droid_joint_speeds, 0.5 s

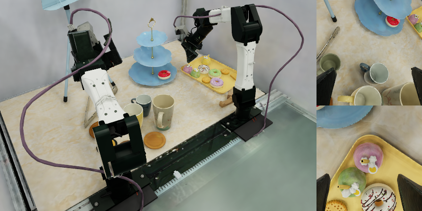R joints -14 104 83 -44 -26 -48, 418 -357 106, 46 33 -83, 62 -79 3, 79. L joints -12 57 63 -25 28 -16, 295 160 320, 73 -62 -29, -50 -77 40, 89. Camera -439 467 797, 61 -44 -66, -59 -81 0

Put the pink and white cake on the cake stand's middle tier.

[0.00, 0.00, -0.01, 0.01, 0.00, 0.00, 0.11, 0.00, 0.00, 0.00, 0.00, 0.00, 0.00, 0.00]
